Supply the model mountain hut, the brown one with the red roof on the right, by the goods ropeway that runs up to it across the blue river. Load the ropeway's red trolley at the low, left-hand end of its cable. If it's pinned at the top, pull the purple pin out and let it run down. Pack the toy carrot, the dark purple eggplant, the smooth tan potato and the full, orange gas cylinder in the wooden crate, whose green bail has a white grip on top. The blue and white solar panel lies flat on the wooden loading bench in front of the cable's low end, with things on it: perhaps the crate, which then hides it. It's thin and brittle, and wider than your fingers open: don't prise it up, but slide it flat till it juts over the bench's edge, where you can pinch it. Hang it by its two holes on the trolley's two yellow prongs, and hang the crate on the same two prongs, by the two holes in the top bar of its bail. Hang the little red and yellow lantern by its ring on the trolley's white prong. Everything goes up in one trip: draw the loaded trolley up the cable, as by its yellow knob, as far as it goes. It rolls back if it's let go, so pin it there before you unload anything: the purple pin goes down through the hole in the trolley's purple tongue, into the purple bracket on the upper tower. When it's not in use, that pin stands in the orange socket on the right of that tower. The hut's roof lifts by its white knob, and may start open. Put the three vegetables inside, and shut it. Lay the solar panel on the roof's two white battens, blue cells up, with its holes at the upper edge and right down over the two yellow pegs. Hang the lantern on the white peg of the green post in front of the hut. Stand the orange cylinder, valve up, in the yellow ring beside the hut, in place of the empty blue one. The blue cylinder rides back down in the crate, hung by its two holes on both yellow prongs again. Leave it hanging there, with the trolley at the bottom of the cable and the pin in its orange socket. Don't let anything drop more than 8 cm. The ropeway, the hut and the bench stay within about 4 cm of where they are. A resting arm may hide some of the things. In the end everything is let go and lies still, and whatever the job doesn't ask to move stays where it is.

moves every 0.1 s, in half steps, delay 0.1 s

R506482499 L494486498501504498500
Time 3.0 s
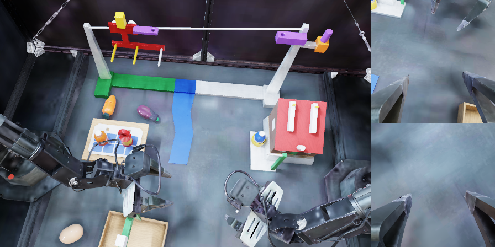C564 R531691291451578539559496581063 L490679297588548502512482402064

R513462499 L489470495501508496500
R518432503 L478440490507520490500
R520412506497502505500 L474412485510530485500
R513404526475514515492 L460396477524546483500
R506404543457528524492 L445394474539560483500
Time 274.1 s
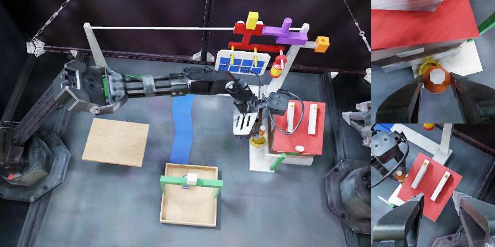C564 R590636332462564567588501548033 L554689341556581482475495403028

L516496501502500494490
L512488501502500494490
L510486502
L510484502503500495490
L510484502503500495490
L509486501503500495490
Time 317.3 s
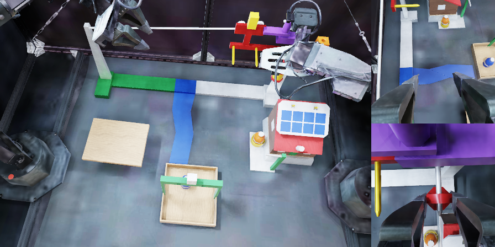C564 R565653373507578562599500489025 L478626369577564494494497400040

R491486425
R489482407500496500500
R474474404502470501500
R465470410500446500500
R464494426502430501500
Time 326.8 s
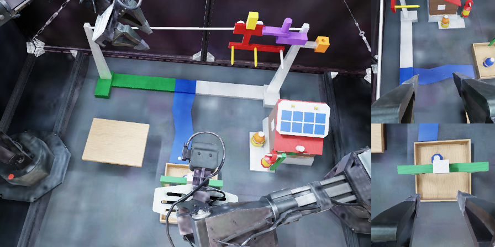C564 R506658292495586551599511490043 L478626369577564494494497400040

R499476512
R499476512
R500476510
R500476510
R499476512
R499476512
R500476510
R500476510
R500476510
R499476512
R500476510
R502478508
R500478507
R502478508
R500478507
R500478507
R501478506
R502478508
R502480508
R501480506
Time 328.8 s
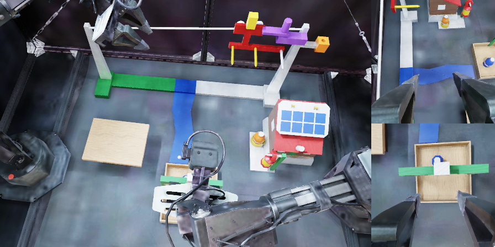C564 R505657293495585552599511490043 L478626369577564494494497400040

R501480506
R501480506
R501482503
R502486501
R500492500
R500496500
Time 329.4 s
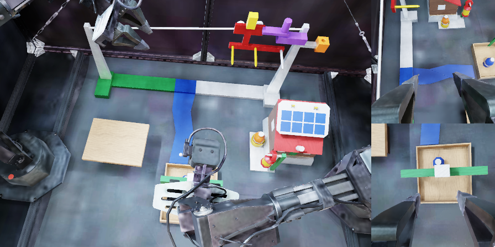C564 R506656293494585552599513490043 L478626369577564494494497400040

R500496500
hold
R503508509501502496500
R506520519501502491500
R509536526504502488494
R510550531503500485494
R508558527504500483500
R506560526504500483500
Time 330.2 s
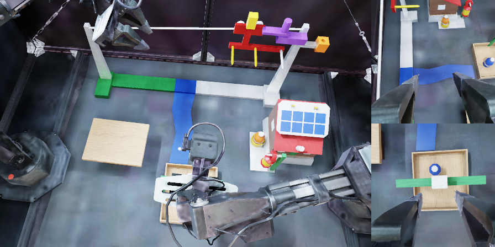C564 R507658297498585553599509489038 L478626369577564494494497400040

R507558522503500485500
R506556519502500487500
R505542511502500490500
R504532505501500491500
R503526499502500494500
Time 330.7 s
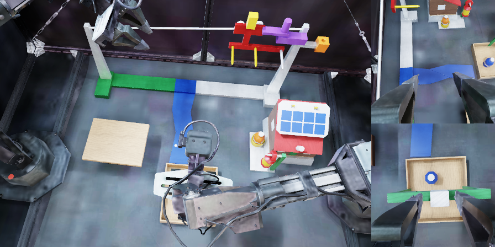C564 R507664302503584554599503489038 L478626369577564494494497400040

R504522498502500494500
R504522498502500494500
R504522498502500494500
R503522499
R503522499
R503522499
R504520498
R504520498
R503518499
R503516499
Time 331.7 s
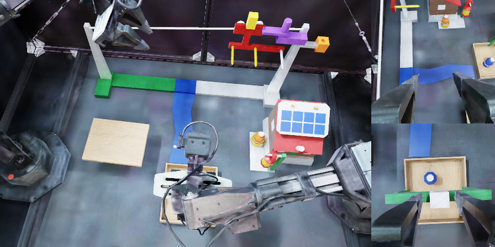C564 R507666302504584554599502489038 L478626369577564494494497400040

R503516499
R503514499
R503514499
R503514499
R503514499
R501514498
R501510498
R501506498
R501504498
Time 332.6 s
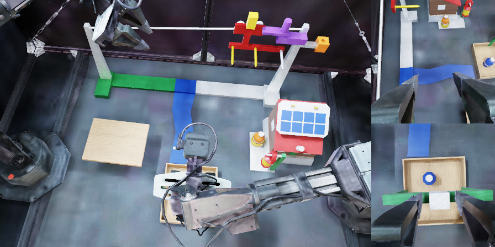C564 R507667302505584555599501489038 L478626369577564494494497400040

R501504498
R501504498
R501504498
R501504498500500500462
R501504498500500500462
R501502498500500500476
R501502498500500500479
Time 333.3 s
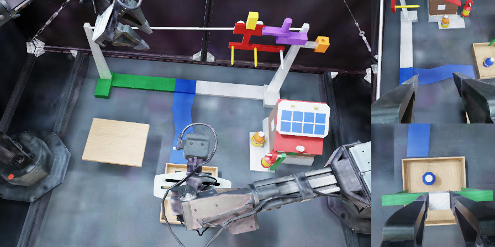C564 R507667302505583555599501490021 L478626369577564494494497400040

R500502500500500500479
R501502498500500500479
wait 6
R500484500
R500466500
R503440507
R505420513
R523426548
R540436579
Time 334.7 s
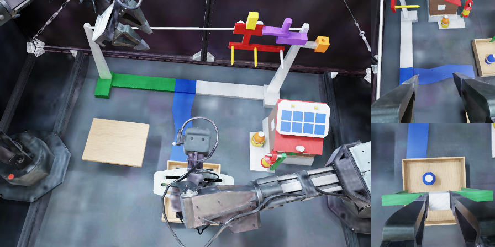C564 R509660303507583555600498490021 L478626369577564494494497400040

R554444608
R561452620
R565458620
R566462616
R564462615
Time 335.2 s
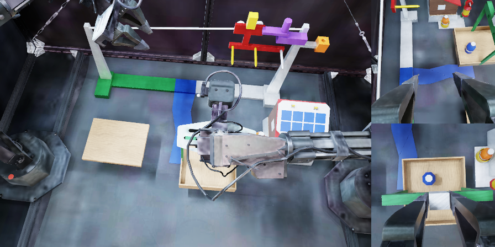C564 R520653325507584554599499490021 L478626369577564494494497400040

R564464615
R564466615
R563466612
R552470597
R540476583
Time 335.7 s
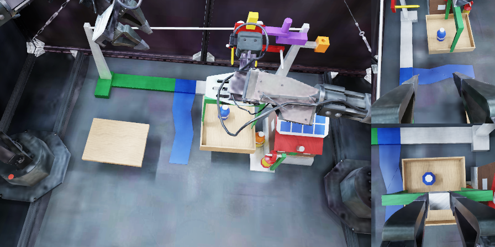C564 R533648348507584554599499490021 L478626369577564494494497400040

R525482566
R517484553
R509486543
R504488539
R499486526
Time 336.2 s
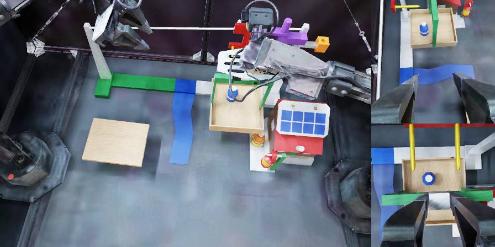C564 R540647363507584554599498489021 L478626369577564494494497400040

R495488514
R492490504
R492490502
R492490502
R492490502
R492490502
R492490502
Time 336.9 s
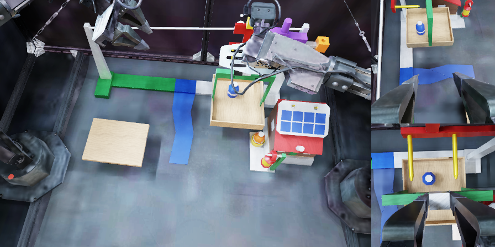C564 R541646365507584554599499489021 L478626369577564494494497400040

R494494501
R496498502
hold
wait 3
R498498506501500498490
R499498512501502496490
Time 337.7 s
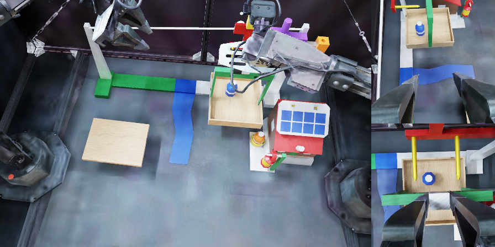C564 R540645366505584555599501489021 L478626369577564494494497400040

R500498514501504496490
R502496518502504494490
R504496519501504496490
R505498521
R506498516
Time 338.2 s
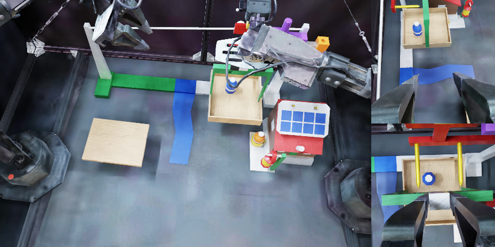C564 R539644368508583555599498489021 L478626369577564494494497400040

R506498516
R504498515
R504500515
R504500515
R505500518
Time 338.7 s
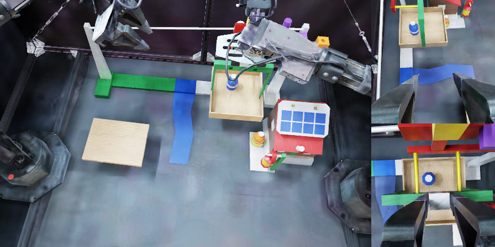C564 R539644371509583554599497488021 L478626369577564494494497400040

R502500521
R505500525
R500500500500500500490
R500500500
hold
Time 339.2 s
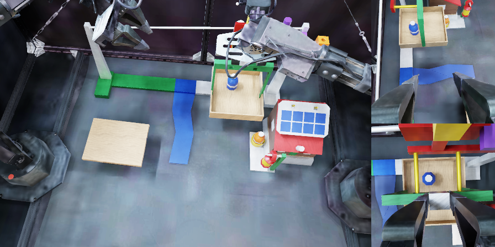C564 R539644371509584553599497489021 L478626369577564494494497400040

R501500506
hold
R501498496503500502490
R502498487502500504490
R504498481504500505490
R503498478503500507490
R503496485
R505496496
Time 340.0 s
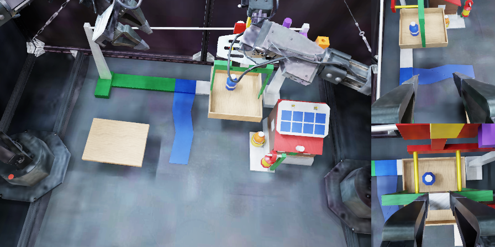C564 R539644370507583555599499488021 L478626369577564494494497400040

R506494499
R505494496
R505494496
R505496496
R505494496
R505494496
R505494496
R503494495
R503498495
R502498497
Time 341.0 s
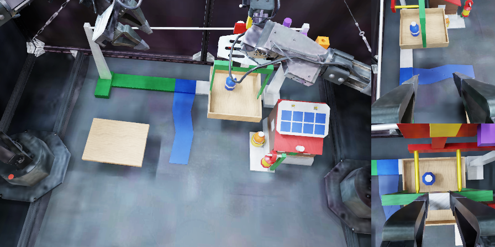C564 R539644370506583555599501489021 L478626369577564494494497400040

R504500498
R504500498
R502498497
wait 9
R501500506
R504498512
R502498511
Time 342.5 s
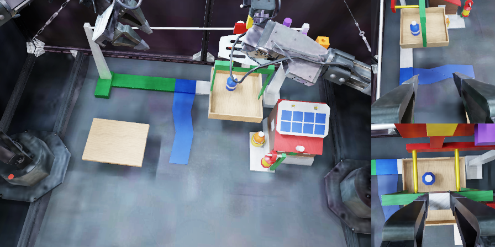C564 R540644370506583555599500489021 L478626369577564494494497400040

R501498516
R499498516
R497500518
R500500522
R498502523
